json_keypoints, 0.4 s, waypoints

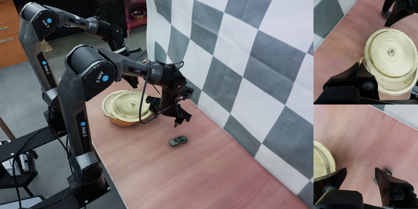R 317 -81 62, 9 22 -97, 51 -85 -14, 75. L 301 128 89, 18 -38 -91, -84 -54 6, 6. Camera -15 -541 645, 40 63 -67, 85 -53 0
{"right": {"points": [306.7, -107.2, 178.3, 292.6, -40.8, 68.5, 341.6, -121.4, 54.8]}, "left": {"points": [280.0, 173.5, 198.1, 290.4, 121.1, 89.8, 312.2, 135.3, 88.2]}}

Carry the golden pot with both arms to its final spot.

{"right": {"points": [282.3, -64.9, 181.5, 268.0, 1.5, 71.6, 317.2, -79.3, 57.9]}, "left": {"points": [280.0, 173.5, 198.1, 292.9, 122.8, 89.7, 309.6, 133.6, 88.4]}}
